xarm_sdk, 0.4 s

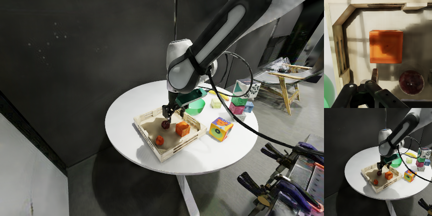R 621 176 92, 0 0 -100, 5 100 0, 76. Camera 277 484 476, 69 -45 -57, -57 -82 -4
arm.set_servo_cartesian([620.8, 175.7, 91.7, -179.9, 0.0, 177.0])
arm.set_gripper_position(728)

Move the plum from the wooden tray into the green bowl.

arm.set_servo_cartesian([655.4, 196.7, 90.5, -179.9, -0.2, 177.0])
arm.set_gripper_position(729)
